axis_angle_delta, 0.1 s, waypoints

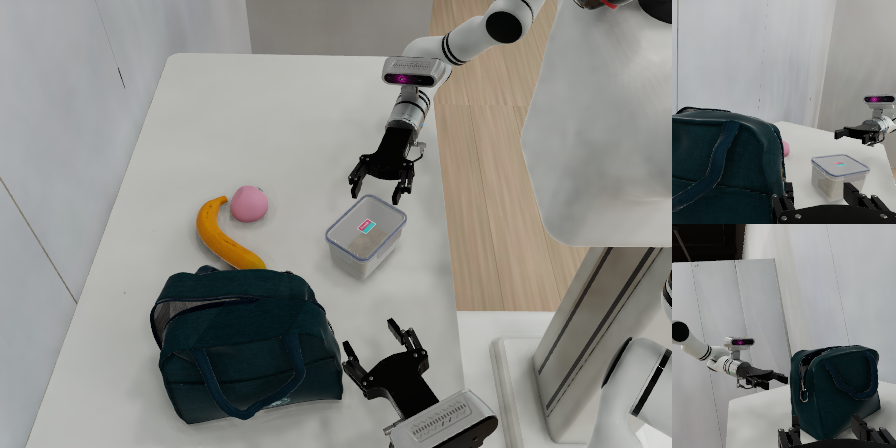R 261 -89 135, 32 95 -4, 94 -32 -15, 59. L 271 168 131, 44 -88 -18, -88 -46 10, 59. Camera 310 543 803, 1 -65 -76, -100 -2 0

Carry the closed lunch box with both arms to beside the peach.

right position: 0.0 -0.4 -0.2; rotation: -1.00 0.03 0.05 2.7; gripper: 2.2
left position: -0.6 -0.4 0.0; rotation: 0.88 0.44 -0.18 2.2; gripper: 2.2
